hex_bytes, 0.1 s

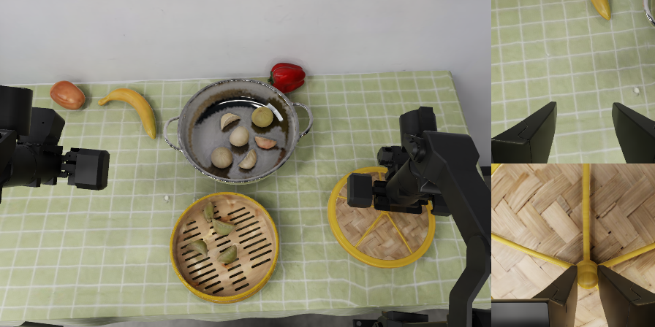R 279 720 236, 0 100 -1, 99 0 -11, 11. L -309 590 273, 5 90 43, 99 0 -11, 39. Camera 806, -1 91 42, 100 1 0

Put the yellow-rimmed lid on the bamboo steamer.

7D074973E7FB7F773AFFF80080080080080080088C
